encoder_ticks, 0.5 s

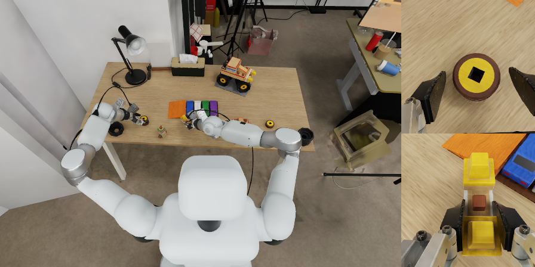R joints 22 69 -71 83 103 -26 25, 644 119 47, 55 44 -71, 63 -78 0, 31. L joints -21 -34 65 -55 -56 23 50, 673 389 41, 44 -41 -80, -69 -72 0, 66. Camera -171 20 1177, 55 2 -84, 2 -100 -1
2293,2828,1243,2989,3220,1754,2338,31,1815,1661,2791,1426,1410,2305,2614,66

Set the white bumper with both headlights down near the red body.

2329,2733,1299,3090,3399,1804,2623,19,1724,1734,2789,1361,1449,2371,2681,68
